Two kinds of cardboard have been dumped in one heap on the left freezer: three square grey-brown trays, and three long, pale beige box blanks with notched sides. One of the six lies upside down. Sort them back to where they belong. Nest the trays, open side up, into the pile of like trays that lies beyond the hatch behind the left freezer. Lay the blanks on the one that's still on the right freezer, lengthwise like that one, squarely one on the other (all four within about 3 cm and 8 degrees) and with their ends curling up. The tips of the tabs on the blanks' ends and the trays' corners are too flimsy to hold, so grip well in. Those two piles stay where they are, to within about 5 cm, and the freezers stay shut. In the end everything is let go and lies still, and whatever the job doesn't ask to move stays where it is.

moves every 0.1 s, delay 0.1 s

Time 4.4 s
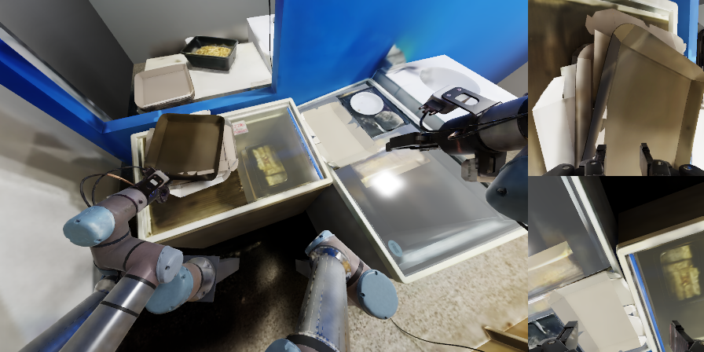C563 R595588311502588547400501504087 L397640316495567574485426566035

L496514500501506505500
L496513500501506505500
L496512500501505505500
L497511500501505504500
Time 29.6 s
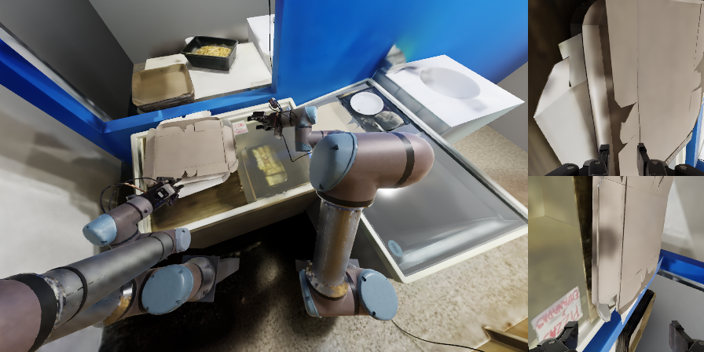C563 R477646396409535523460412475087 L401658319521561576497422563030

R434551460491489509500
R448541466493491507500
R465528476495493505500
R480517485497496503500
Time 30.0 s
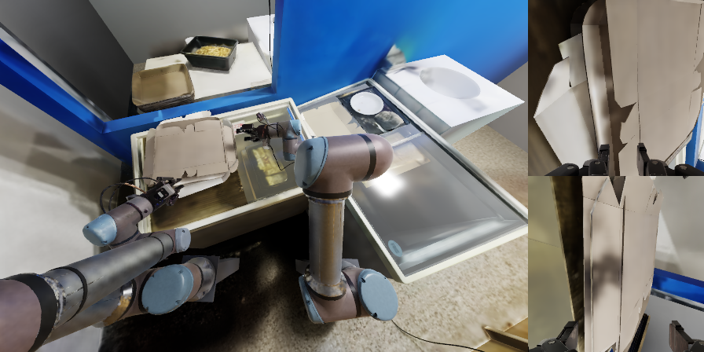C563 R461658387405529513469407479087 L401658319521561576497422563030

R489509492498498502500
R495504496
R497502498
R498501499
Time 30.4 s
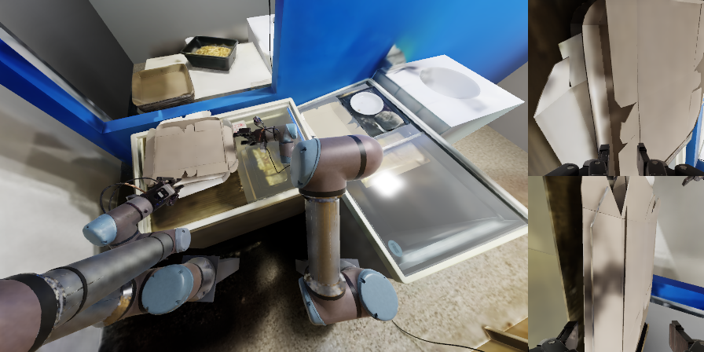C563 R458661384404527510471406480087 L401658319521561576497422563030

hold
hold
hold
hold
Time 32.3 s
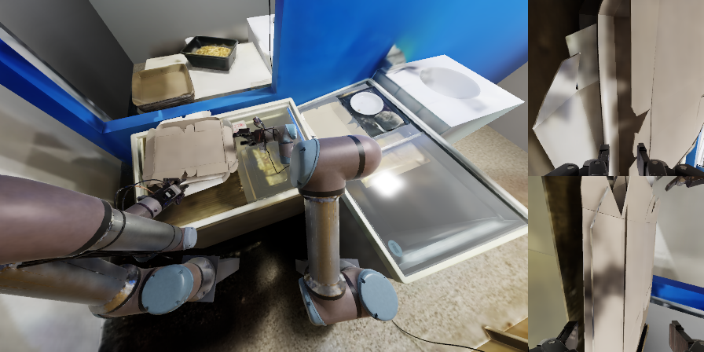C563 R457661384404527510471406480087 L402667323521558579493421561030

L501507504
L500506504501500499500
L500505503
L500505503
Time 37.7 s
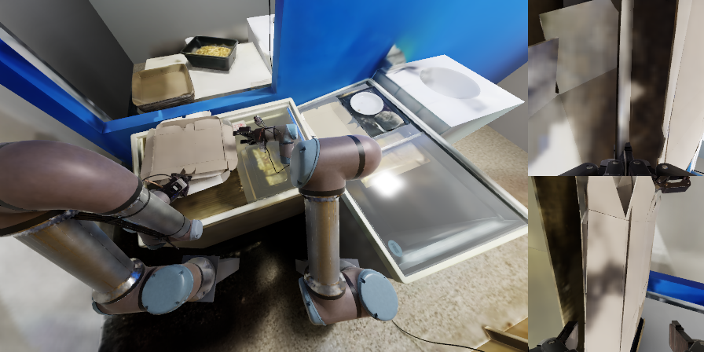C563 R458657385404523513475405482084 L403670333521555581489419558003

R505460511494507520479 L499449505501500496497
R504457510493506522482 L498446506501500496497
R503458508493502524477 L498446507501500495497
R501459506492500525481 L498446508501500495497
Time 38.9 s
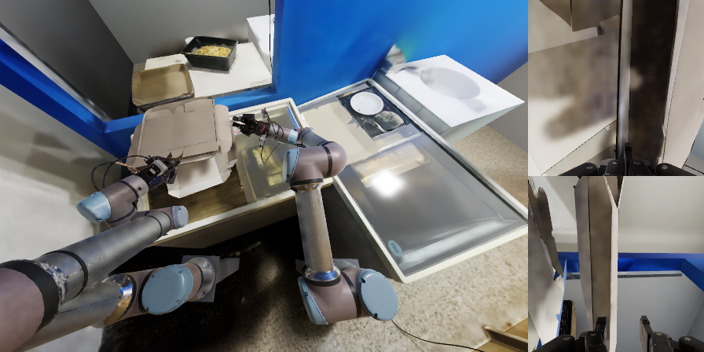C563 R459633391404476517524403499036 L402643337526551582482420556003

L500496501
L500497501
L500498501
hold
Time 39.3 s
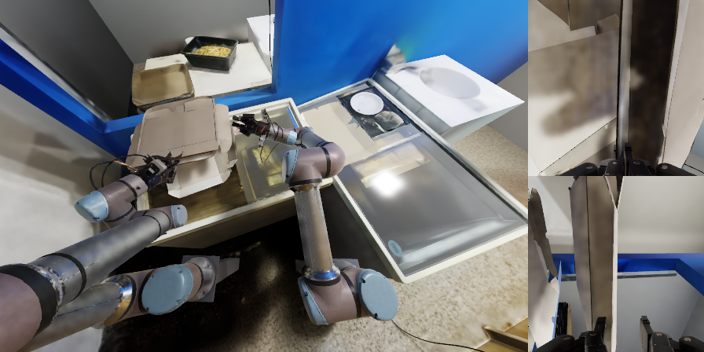C563 R459633390405474516526404500036 L402642337527551582482420556003

hold
hold
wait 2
R495499498
R491498496
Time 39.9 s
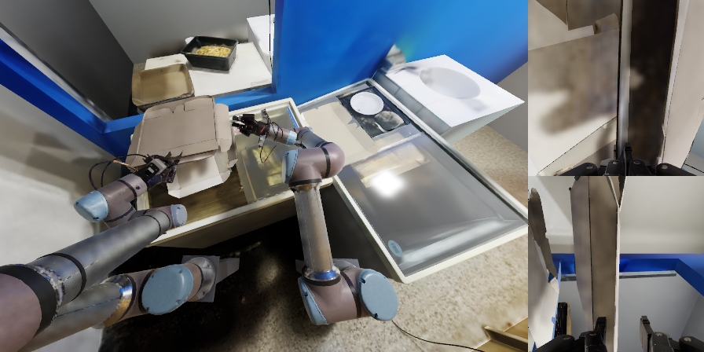C563 R458633391405474516527404500036 L402641337527551582482419556003

R487497494
R485495494
R485494494
R485494494
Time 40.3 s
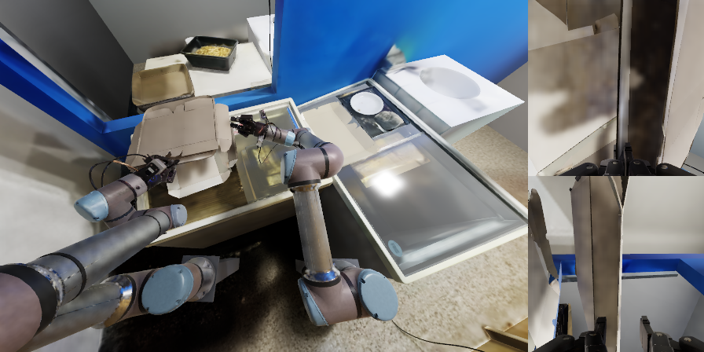C563 R456633389405474516526404500036 L402641337527551582482419556003

R486494494501500499500
R488494495
R489494495
R492495497
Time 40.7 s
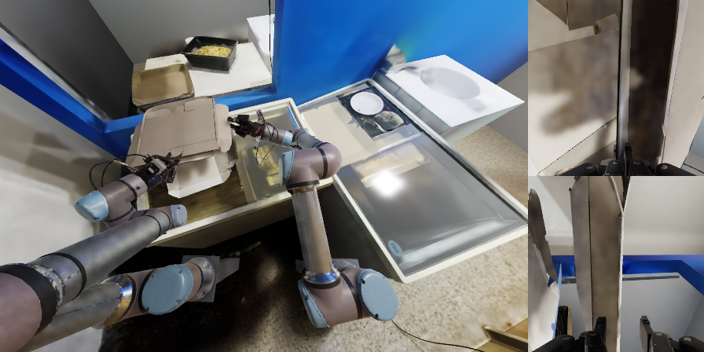C563 R452633388405475516526403500036 L402641337527551582482419556003

R492495497500501500488
R493495498500501500488
R493495498500500500488
R493495498
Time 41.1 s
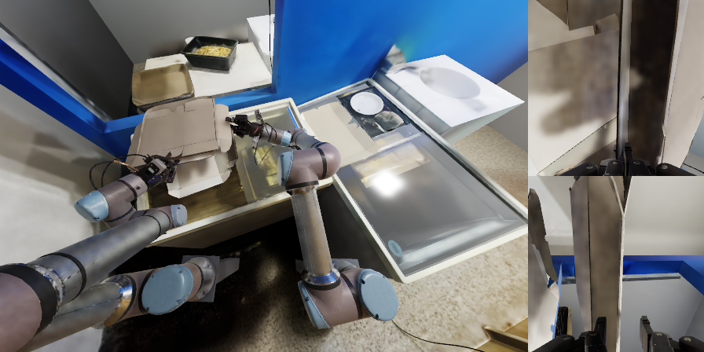C563 R450632388405475516525403499033 L402641337527551582482419556003

R494495498500500500494
R494495498
R495495498
R495495498
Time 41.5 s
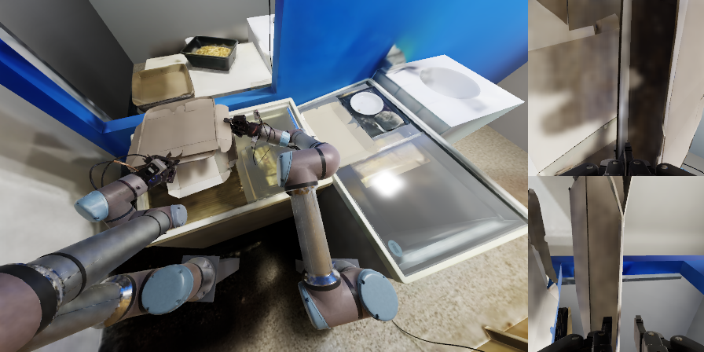C563 R449632387405475516525403500024 L402642337527551582482419556003

R496496498
R496496499
R496496499
R496496499
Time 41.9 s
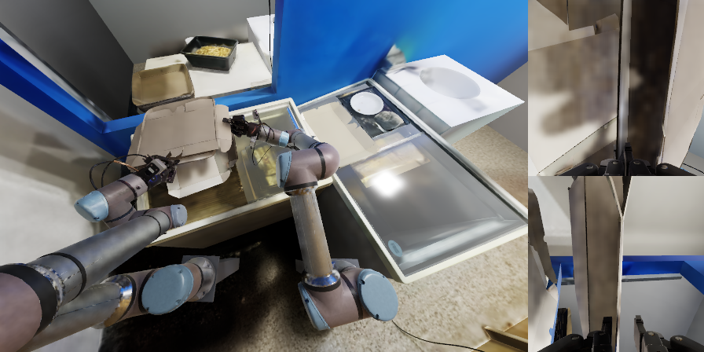C563 R448631387405475517525403500024 L402642337527551582482419556003

R496496499
R496495499
R496495499
R497495499
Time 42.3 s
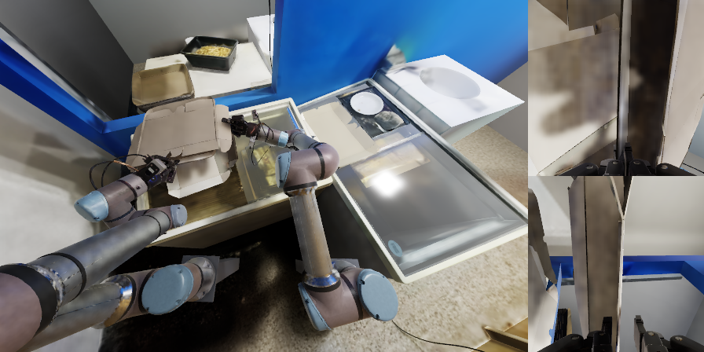C563 R447631387405475517525403500024 L402641337527551582482419556003

R497495499501500501476
R497495499501500501476
R498496499501500501476
R498497499
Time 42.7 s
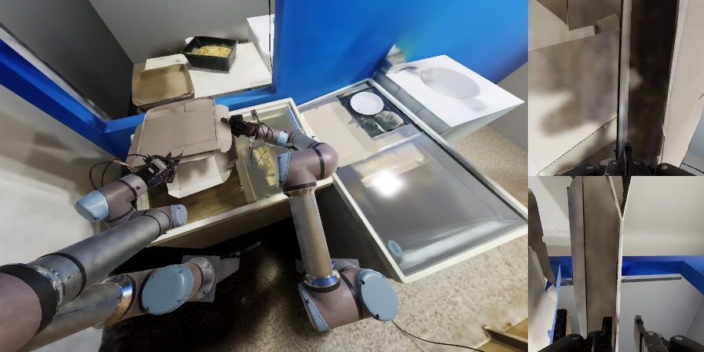C563 R446630386405475516526403499014 L402641337527551582482419556003

R499498499500500500486
hold
hold
hold
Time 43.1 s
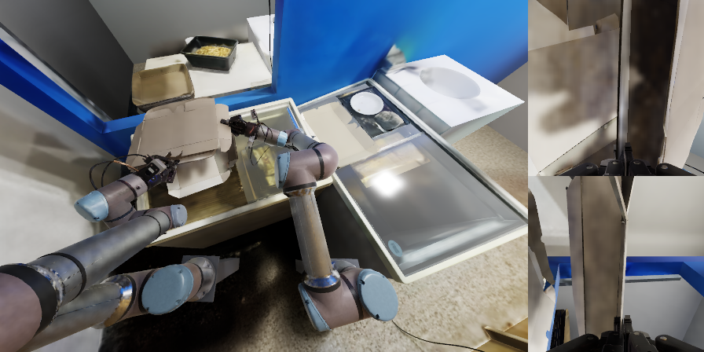C563 R446630386405475516526403499002 L402641337527551582482419556003

hold
R500498500
hold
hold
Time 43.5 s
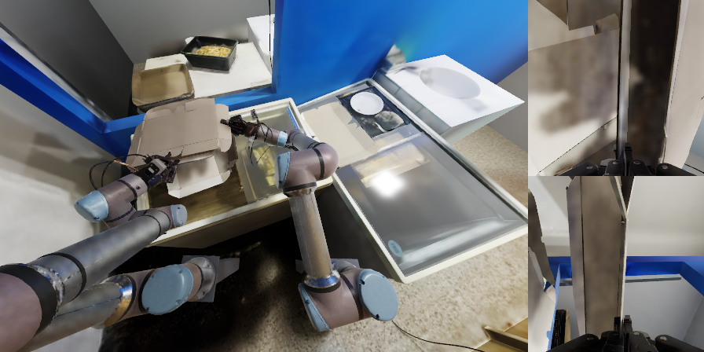C563 R446630386405475517526403499002 L402641337527551582482419556003

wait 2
R507493504
R514486507500501500498
R529474512500503501498
R542464517499505501498
R542467515499506501498
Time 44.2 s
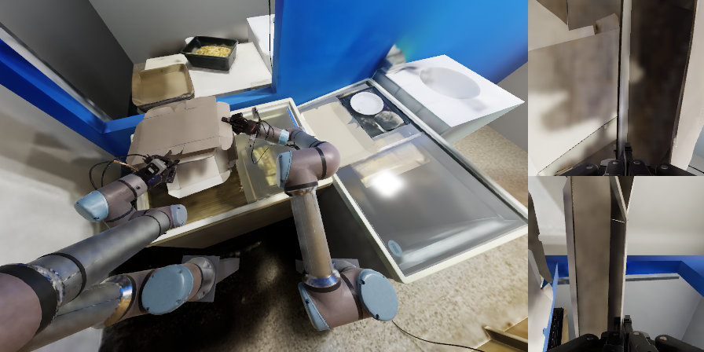C563 R449627388405475517526403499002 L402641337527551582482419556003

R538472512498506501498
R532479509498505501498
R527483506498505501498
R525486505498504501498
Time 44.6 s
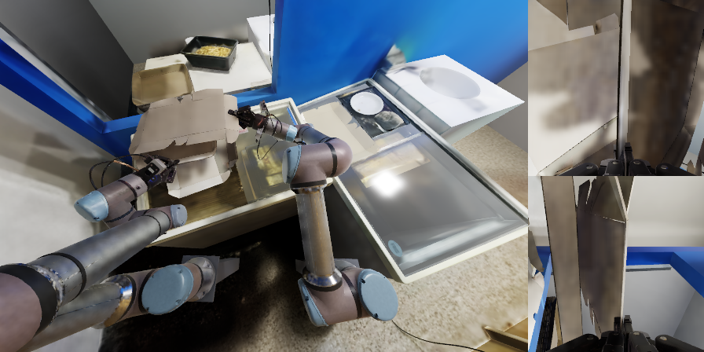C563 R458620390406474522526404499002 L402641337527551582482419556003

R524487505498504501498
R523488504498504501498
R522489504498504501498
R522489503498504501498
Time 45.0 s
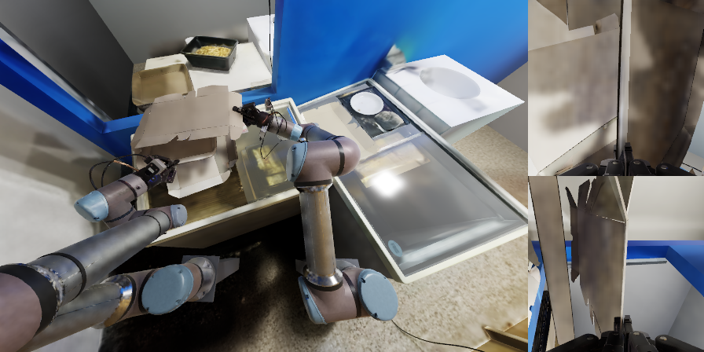C563 R464616392407474526527404500002 L402641337527551582482419556003

R522489503497505501498
R523489502496505501498
R523489502496506501498
R523489502495506501498
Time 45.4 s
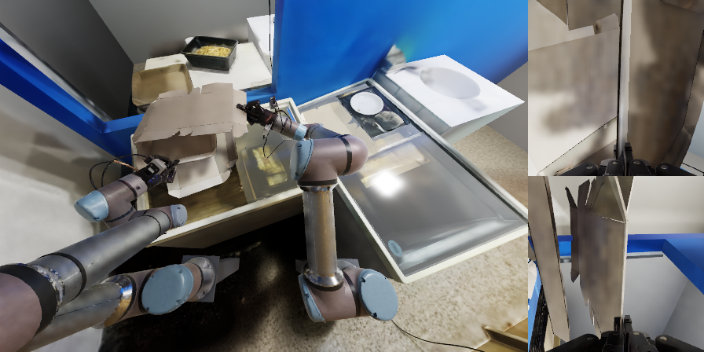C563 R468613392408473529528404501002 L402641337527551582482419556003

R523489502495506502498
R523489502495506502498
R521489501495505502498
R521489500495505501498
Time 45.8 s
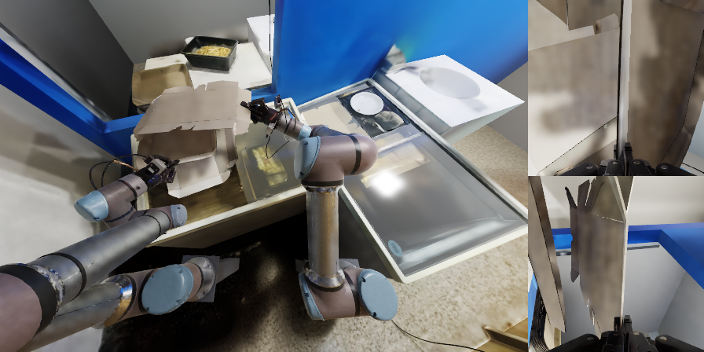C563 R474610392410474535529404503002 L402641337527551582482419556003

R521489500494505501498
R522489499493505501498
R523489499493506501498
R523489499493506502498
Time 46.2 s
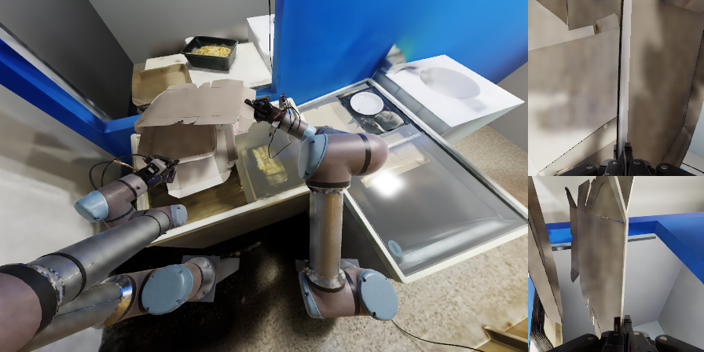C563 R479607392412475540531405507002 L402641337527551582482419556003

R523489499493506502498
R523489499493505502498
R521490499493505502498
R521490498493504502498
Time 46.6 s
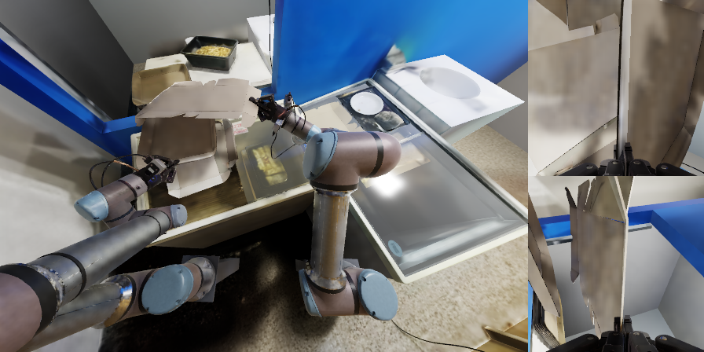C563 R484604392414475545533406511002 L402641337527551582482419556003

R521490497492505502498
R521490496492505502498
R522489496491505502498
R522489496491505502498
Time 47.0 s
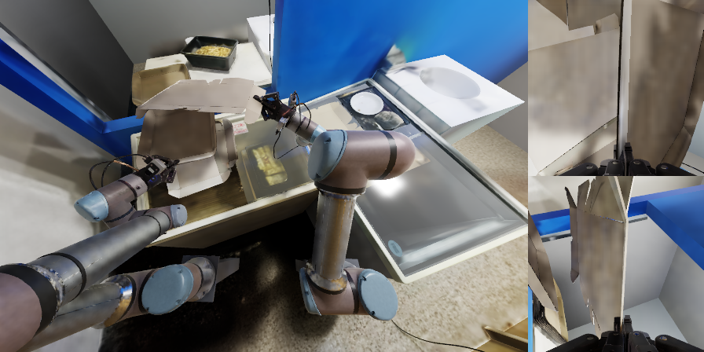C563 R488602391416477550534407515002 L402641337527551582482419556003

R522489496491504502498
R521490496491504502498
R521490495491504502498
R521490495490504503498
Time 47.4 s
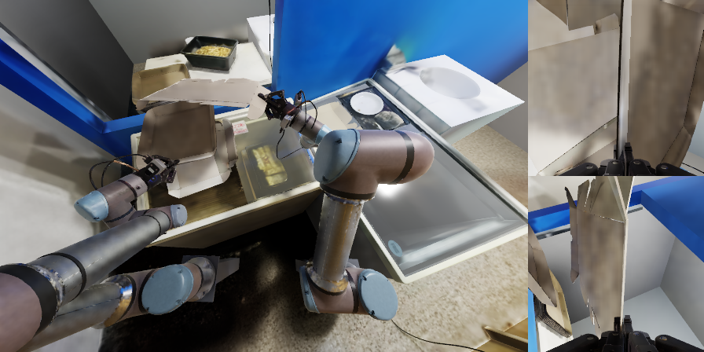C563 R493599390418479554537409520002 L402641337527551582482419556003

R521490494490504503498
R522490494490505503498
R522490494490505503498
R522490493490505503498
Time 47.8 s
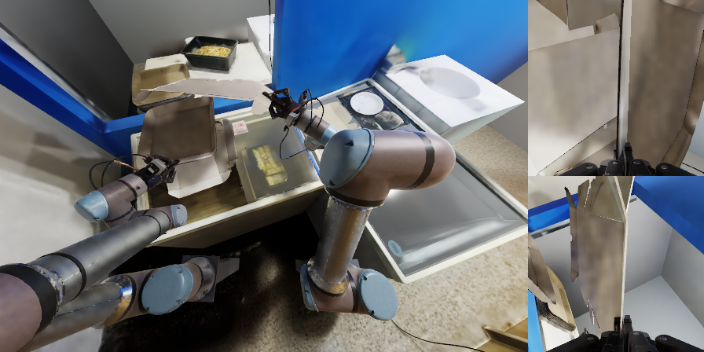C563 R499596388421482559540412527002 L402641337527551582482419556003

R522490493489505503498
R522490492489505503498
R521490492488505503498
R521490492488505503498
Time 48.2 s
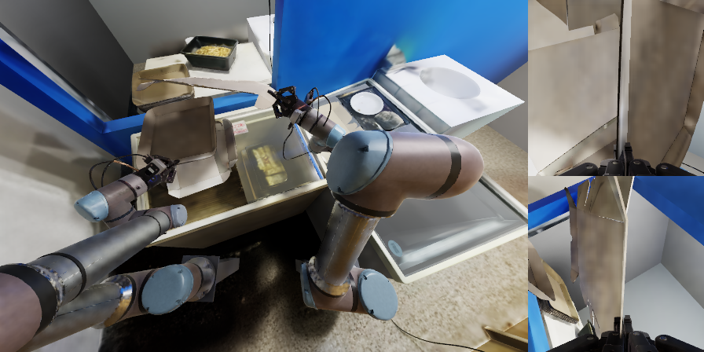C563 R503594386424485563543415532002 L402641337527551582482419556003

R521490492488505503498
R518492493490504502498
R518492492490504502498
R518492492489504503498
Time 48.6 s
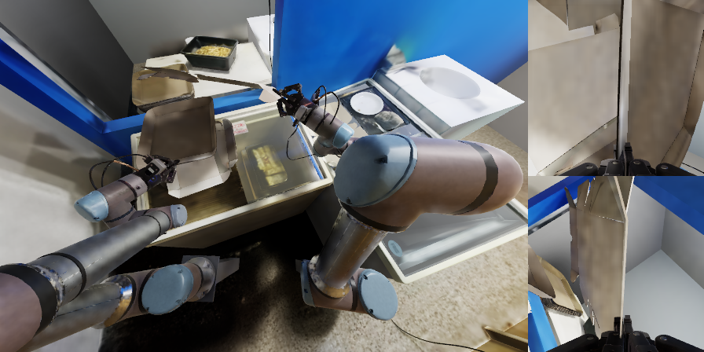C563 R508591384426489567546420538002 L402641337527551582482419556003

R519491491488504503498
R520491491487505503498
R519492491488505503497
R519492490487505504498
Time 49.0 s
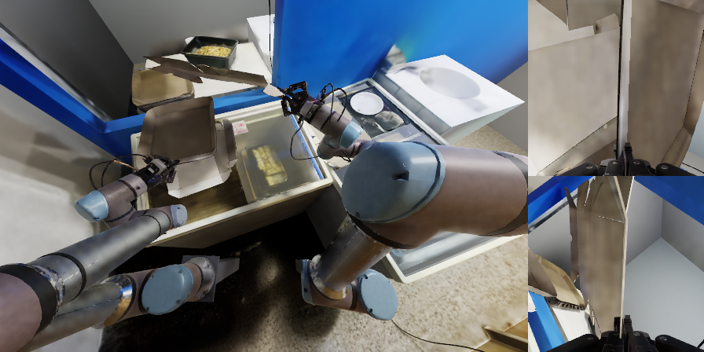C563 R512589382429494570549424543002 L402641337527551582482419556003

R519492490487505504498
R520491489486505505498
R520491489485505505498
R516493491488504504498
